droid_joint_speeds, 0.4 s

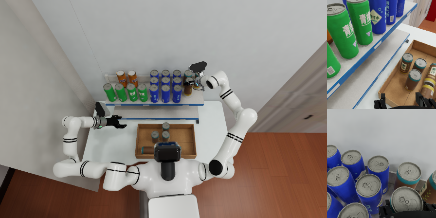R joints 89 50 -140 -62 100 67 17, 563 -179 450, 61 19 -77, 29 -96 0, 57. L joints -14 -60 67 92 74 93 -138, 349 270 347, 35 -57 -74, -85 -53 0, 61. Camera -150 29 1319, 51 -2 -86, -5 -100 0

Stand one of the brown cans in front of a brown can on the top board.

[0.00, 0.00, 0.00, 0.01, 0.00, 0.00, -0.01, 0.76, 0.00, 0.00, 0.00, 0.01, 0.00, 0.00, 0.00, 0.00]
